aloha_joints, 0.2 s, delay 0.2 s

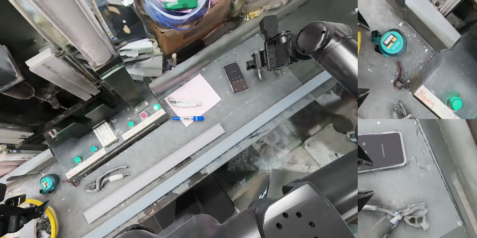R joints -74 -96 89 -87 -117 58 -25, 330 -613 80, 23 -11 -97, -41 -91 1, 34. L joints 22 91 18 -130 72 71 -17, 340 352 118, 18 -19 -97, -72 -69 0, 78. Camera 199 -150 759, 16 -11 -98, -55 -83 0
[0.380, 1.587, 0.307, -2.263, 1.249, 1.242, -0.296, 0.73, -1.293, -1.683, 1.554, -1.519, -2.045, 1.007, -0.434, 0.32]

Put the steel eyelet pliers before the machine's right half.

[0.380, 1.587, 0.307, -2.263, 1.249, 1.242, -0.296, 0.74, -1.308, -1.695, 1.534, -1.474, -2.077, 1.024, -0.456, 0.30]
